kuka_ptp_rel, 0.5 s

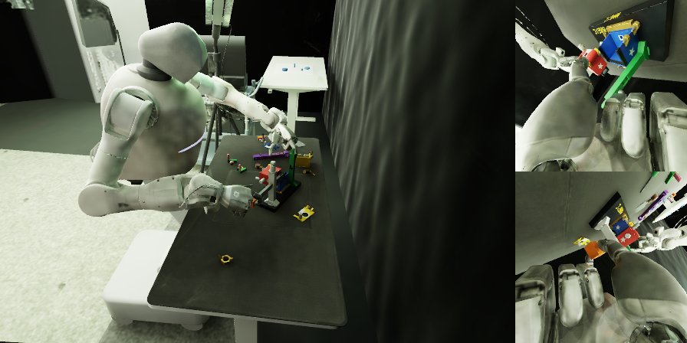R joints -13 -28 93 121 -128 15 -16, 387 -201 115, 35 54 -76, -85 52 -1, 17, tips -48 -82 193, -47 -107 193, -28 -80 96, -7 -84 89, 10 -90 78. L joints 57 -44 25 74 -90 11 22, 491 111 137, -18 -69 -71, 97 -24 -1, 92, tips -56 43 197, -57 151 197, -25 77 97, -6 79 93, 13 85 83. Camera 473 -1095 816, -6 84 -53, 100 7 0

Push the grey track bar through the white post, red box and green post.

R: GRIP(0.0)
L: PTP_REL {A1 -0.36, A2 0.11, A3 -0.05, A4 1.02, A5 0.01, A6 -0.37, A7 -1.02}
L: GRIP(95.2)
